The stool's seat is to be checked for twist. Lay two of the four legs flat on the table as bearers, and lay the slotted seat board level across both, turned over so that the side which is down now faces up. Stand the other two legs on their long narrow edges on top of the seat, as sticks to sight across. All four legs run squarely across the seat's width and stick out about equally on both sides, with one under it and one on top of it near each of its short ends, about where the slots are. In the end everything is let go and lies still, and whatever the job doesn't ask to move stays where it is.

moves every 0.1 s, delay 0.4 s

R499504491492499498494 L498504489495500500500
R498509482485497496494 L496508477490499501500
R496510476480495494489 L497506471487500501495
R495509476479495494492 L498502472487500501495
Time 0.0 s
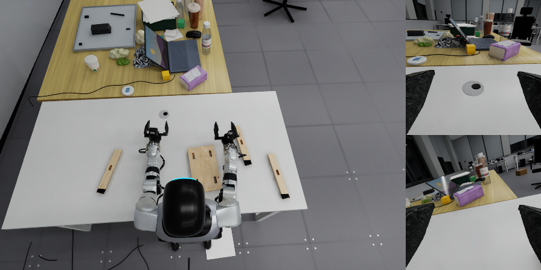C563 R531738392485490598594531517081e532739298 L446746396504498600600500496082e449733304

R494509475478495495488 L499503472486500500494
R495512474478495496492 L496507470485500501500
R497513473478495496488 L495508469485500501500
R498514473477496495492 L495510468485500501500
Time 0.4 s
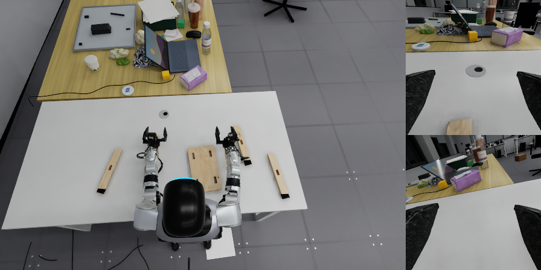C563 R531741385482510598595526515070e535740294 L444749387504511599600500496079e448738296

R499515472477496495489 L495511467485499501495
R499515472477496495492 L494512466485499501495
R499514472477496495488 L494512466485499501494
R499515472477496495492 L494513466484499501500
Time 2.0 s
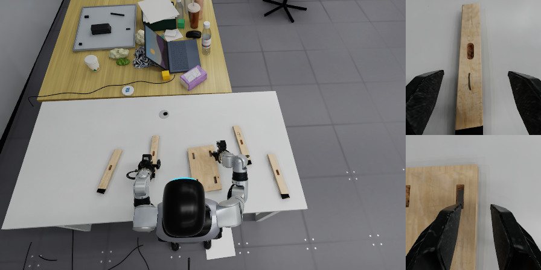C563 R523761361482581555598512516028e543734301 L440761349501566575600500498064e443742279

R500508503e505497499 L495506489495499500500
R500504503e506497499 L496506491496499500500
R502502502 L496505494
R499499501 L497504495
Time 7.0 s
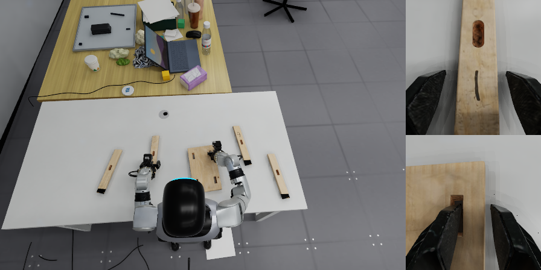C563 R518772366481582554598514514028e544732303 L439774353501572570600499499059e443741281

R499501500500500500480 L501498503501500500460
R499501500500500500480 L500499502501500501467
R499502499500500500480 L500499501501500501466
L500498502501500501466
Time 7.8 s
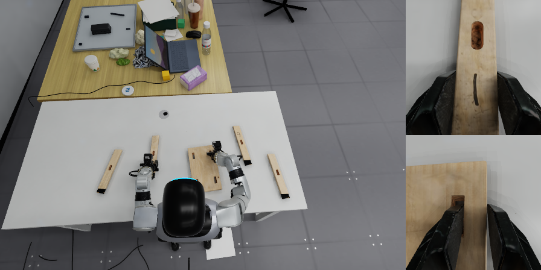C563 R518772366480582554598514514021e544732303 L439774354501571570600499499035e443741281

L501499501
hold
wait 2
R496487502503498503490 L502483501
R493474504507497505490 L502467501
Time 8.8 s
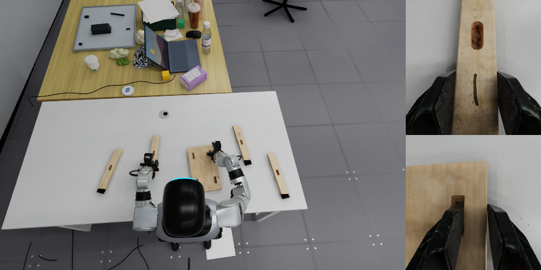C563 R517771366479581555598515515021e545732302 L439769354500571571600501499035e445741283

R494476507508496508490e505497499 L518497502e514500505
R498484506505499505490e504498500 L511498502e505500503
R499490504503500503490e501499501 L502497502e497499502
R498482506506498505490 L519498503500500500490
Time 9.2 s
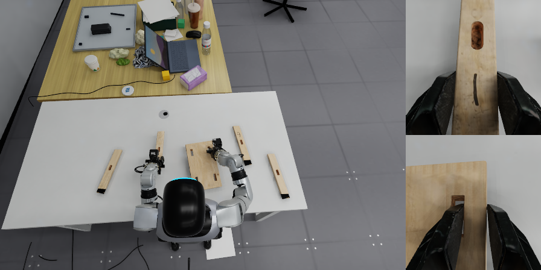C563 R515761368469572562595522522021e547732301 L449763355499571571600499502035e450742287

R498482506506498505490e504497500 L519499503e510500503
R499485506506499504490e503498500 L513499502e504499502
R500490505504500502490e501499500 L502499502e494500501
R501491504503500501490e501499501 L505498502e496500501
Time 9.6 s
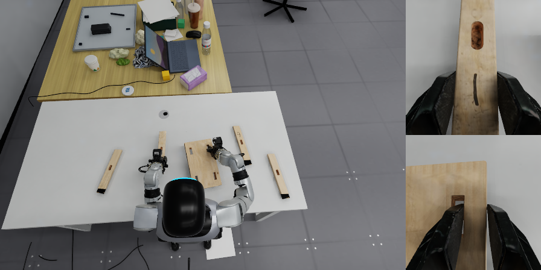C563 R514759368465569563594525524021e548731301 L451763355496571570600502504035e453742288

R500491504e501498502 L505498502e496500501
R500491504e501498502 L504498502e496500501
R500492504e501498501 L504498502e495500501
R498483506506499505490 L517499503
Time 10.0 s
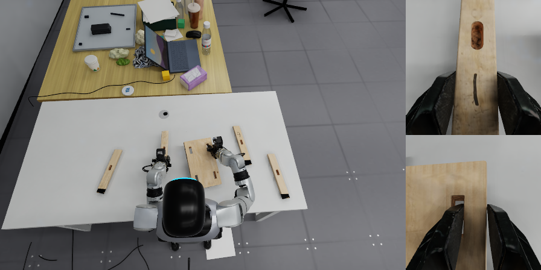C563 R514757369463566565593526526021e548731301 L454764355496572570600502503035e454742288

R499483506506499504490e503497501 L517499503e507500501
R500485506505499503490e503497501 L514499503e503500501
R500489505503500502490e502498502 L504498502e496500501
R500491504503500502490e501498502 L505498502e495500501
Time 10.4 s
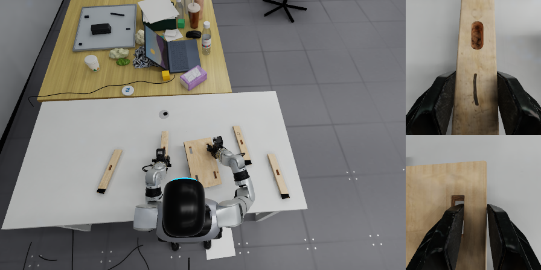C563 R513756369462566565593527527021e548731301 L454764355495571570600503504035e453742289

R501491504503500502490e501498502 L505498502e496499501
R499480508507498506490 L519501503501500498490
R499481507507498505490e504497500 L519501503e506500501
R501484507506500503490e503497500 L515500502e502499502
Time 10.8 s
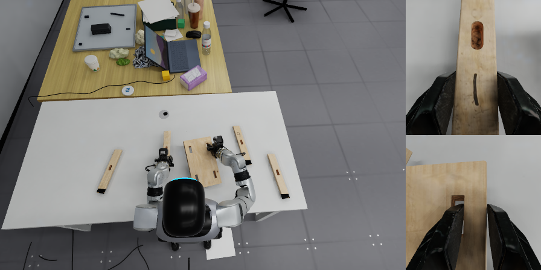C563 R513755370460564566592528528021e549731300 L457764356496571570600502503035e454742289

R500489504504500502490e501498501 L504499501e494499502
R501491503503500502490e501498501 L506498501e495499502
R501491503e501498501 L505499501e495499503
R500480507507498505490 L519502502
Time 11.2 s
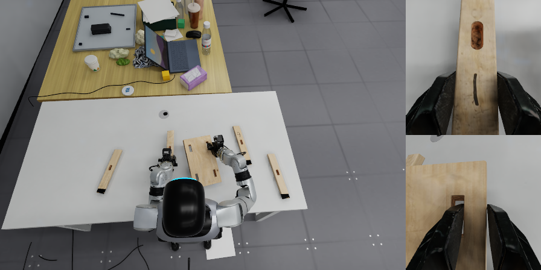C563 R513752371457560568590530530021e549731300 L460764356495571570600502505035e454742289

R500480507507498505490e503497501 L519501503e506499503
R500483507506499504490e503497501 L514500502e502499504
R500482507506499504490 L512500503
R498470510512496509490 L515512502
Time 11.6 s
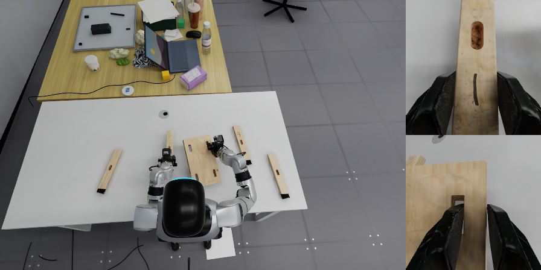C563 R512751371455557568589532532021e550730300 L463765356496571570600501504035e453741289

R496460512517494513490 L514523502
R497453515520494515490 L507524502
R497451515520494516490 L503520502
R500464511514496511490 L502510501
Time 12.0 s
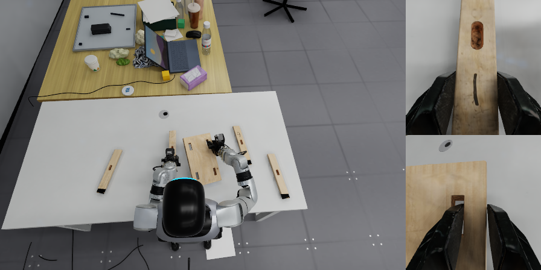C563 R511746372449549570586535538021e551730300 L467768357497571570600500504035e454741289

R502476508509498506490 L502504501
R502484505505500502490
R502486504504500501490
R502486504504500501490 L501499501500500500519
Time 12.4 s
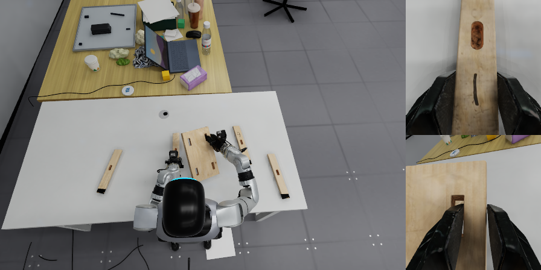C563 R510736376438530573577541549021e551729300 L468774357497571570600501504035e453742288

R501486503504500501490 L501500500500500500519
R501487503504500502490 L501500500500500500517
R501487503504500502490
R502487503504500501490
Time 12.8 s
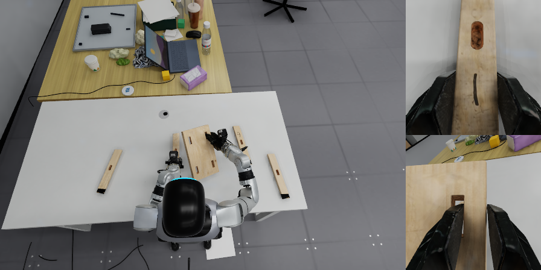C563 R510736376438529573577541549021e551729300 L468774357496571570600501504043e453742287

R502488503503500501490
R502488503503500501490
R501488503503500501490 L499486494501501498500
R501487503503500502490 L497473487502502496500
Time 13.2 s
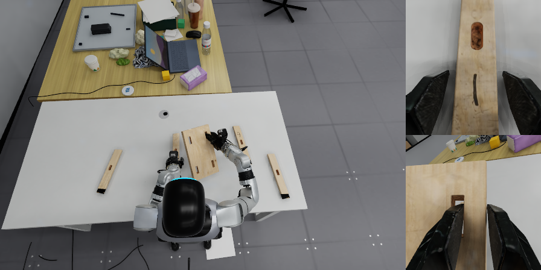C563 R510736376438528573577541549021e552729300 L468774357497571571600501504053e453742287

R501487503503500502490 L495463482502503494500
R501487503503500502490 L498461480504505489500
R501487503504500502490 L502462479506507484500
R501487504504500502490 L505466481507509481500
R501489503503500501490 L507469483508509481500
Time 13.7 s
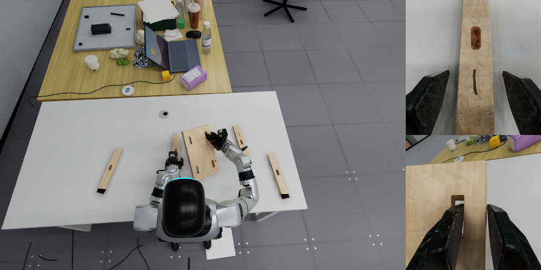C563 R510736376438529573577541549021e552729300 L467767354500569572600498502053e453742285

R501490502 L509473484508510481506e478499483
R501491502 L509474484508510480506e475497481
R501492502 L510473485508510479506
R501491502 L512471486508509478500
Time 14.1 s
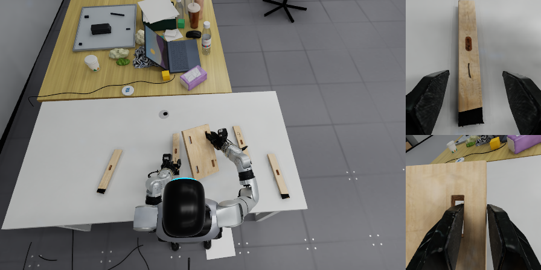C563 R510735376438528573576541550021e552729300 L469755348518561577597479494053e451743280

R501491502 L509472486508508480500
R500491502 L508473485508509480500
R500492502 L508474487508509480500
R500492501 L508476489508509480500
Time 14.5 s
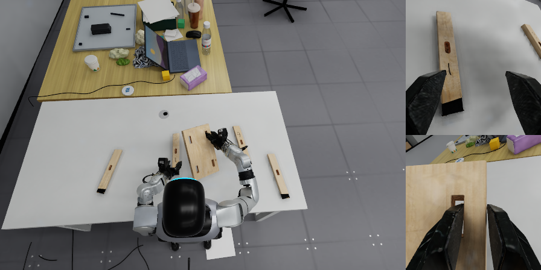C563 R510735376438528573577541549021e552729300 L472747343540547579589459480060e445742273

R501492501 L511479495508509480505e495497488
R501492502 L511485499507508482505e497498493
R500492502 L508493501504505488500
R501492501 L507498502502503491500
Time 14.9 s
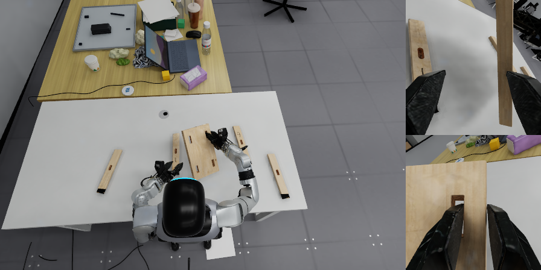C563 R510735376438528573577541550021e552729300 L476738339559524577572440464061e443741267

R501492501 L506501504502503493500
R500492501 L506502505501503494500
R500492502 L505502505501502494500
R500492502 L506501504501502494500
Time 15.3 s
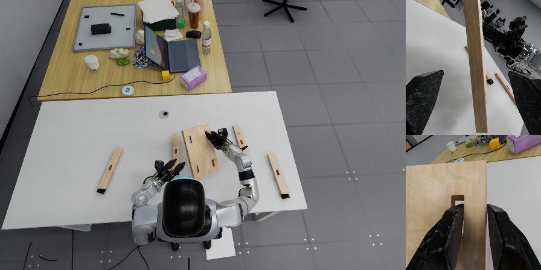C563 R510735376438528573577541550021e552729300 L479734339566511574560434456064e443741266

R501492501 L506501505502502494500
R501492501 L504500504502502496500
R500492501 L502501502
R500492501
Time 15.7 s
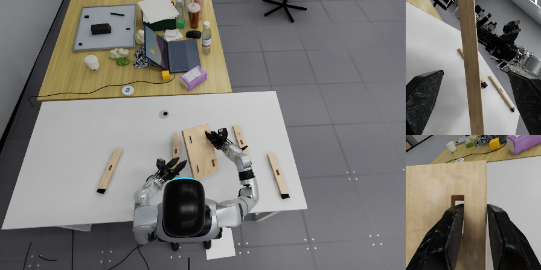C563 R510735376438528573577541550021e552729300 L481735342568504573554430453064e444742267

R500492501
R501492502
R501492502
R500493501
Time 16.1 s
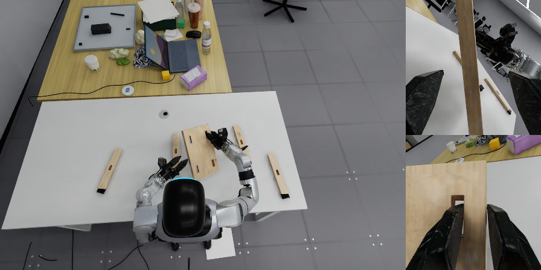C563 R510735376438528573577540550021e552729300 L482735343569500572552430451064e445742268

R500494501
R501494501
R500494501
R500494501
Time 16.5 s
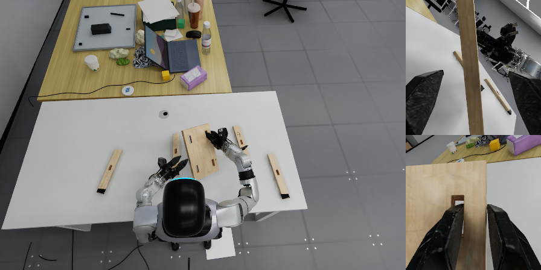C563 R510734377438527573577541550021e552729300 L483735343570500572551430451064e445742268

R500494501
R500494501
R500494501
R500495501
R501497501
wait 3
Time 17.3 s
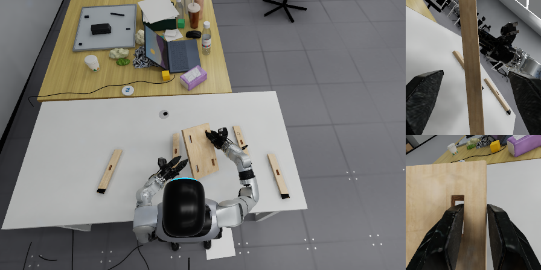C563 R510733377438526574576541550021e552729300 L483735343570500572551430451064e445742268

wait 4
L510498505497498500500
L521496510494495500500
L526496514495496500491
L523498515497498501491
L521503517499500502485
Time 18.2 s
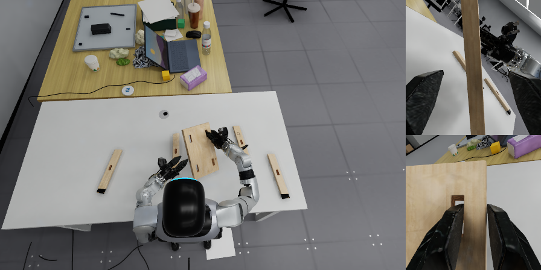C563 R510733377438526574576541550021e552728300 L483735343569501573552429452064e447742269

L519504519499500502489
L512503513500499501494
L506502506
L502500502
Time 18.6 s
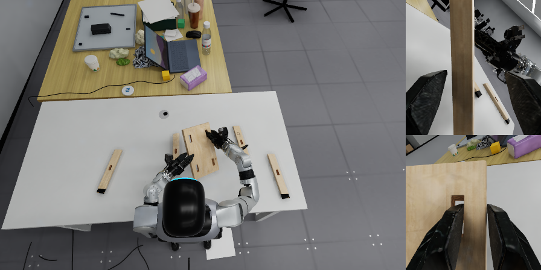C563 R510733377438526574576541550021e552728300 L491734349567504575553427457053e452743274

L502499501
L502499501500500501460
L502499501500500501460
L503498500501501500467
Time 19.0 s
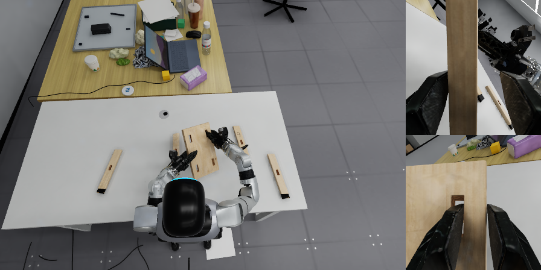C563 R510733377438526574576541550021e552728300 L494735352566505575553427458047e454744277

R500502500 L504496499501502500481
R500502500 L504496499501502500481
L504496499501502500481
L503496499
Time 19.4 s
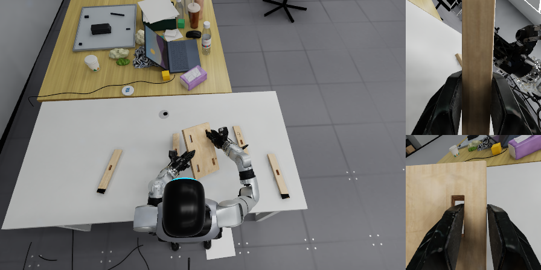C563 R510732377437525573576541551021e552728300 L493735352565506576555427459020e454744277

L503496499
R504500497500500500514 L503496499
R508498494500500500505 L504496499
R518495489 L503496499
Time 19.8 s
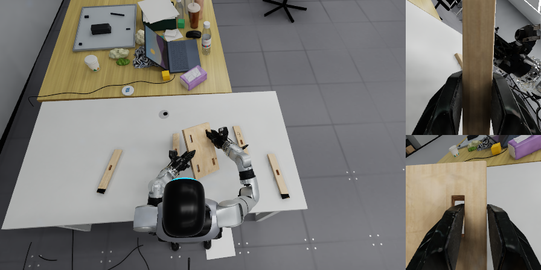C563 R510732377437525574576541551022e553728300 L493735352565506575554427459020e454744277

R524495484 L503492501503500498490
R532504493498500500509 L503492501503500498490
R534510503498499500509 L503492501503500498490
R538516512498501500506 L502491501503500498490
R540522508495503496509 L502491501503500498490
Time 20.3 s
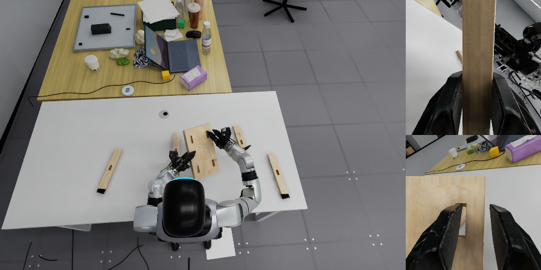C563 R517729374438524574576540551028e555727299 L493737352566509575555427460020e454744277

R540526502493504493509 L502491501503500498490
R538526498492504491505 L502491501503501498490
R534526491491505488505 L498485502507501505490
R534528484489507485505 L494480503511502511490
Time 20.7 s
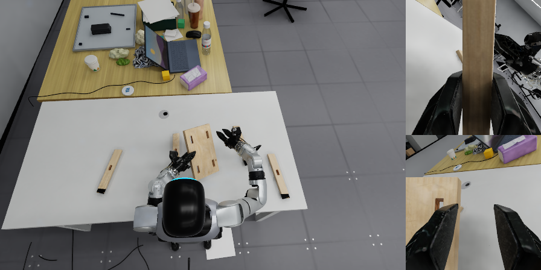C563 R527732378438525575577540550038e558724297 L493737352566509575555427460020e454744277

R523522485491505488500 L495480502510502509490
R521521484490506488505 L494479502511502509490
R526522482489508486500 L492478502512503512490
R533526477488509483506 L489476503515503516490
